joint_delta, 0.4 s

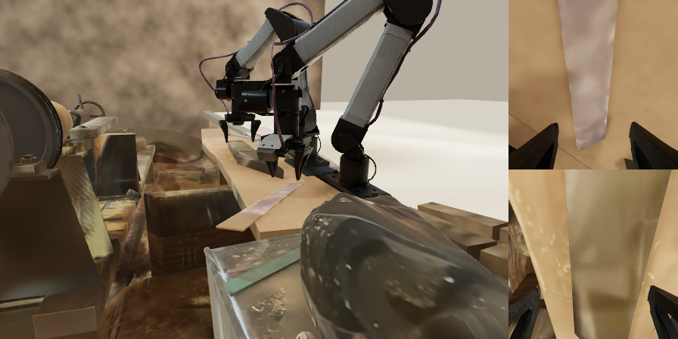R joints -53 98 61 -57 -4 35, 175 -359 74, 2 8 -100, -100 -3 -2, 90. L joints -29 68 32 -55 -1 -80, 135 73 60, 0 2 -100, 77 -63 -1, 57. Camera 356 782 263, -19 -95 -25, -98 20 -1

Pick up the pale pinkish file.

R494515486510505504500 L499502500489498501499
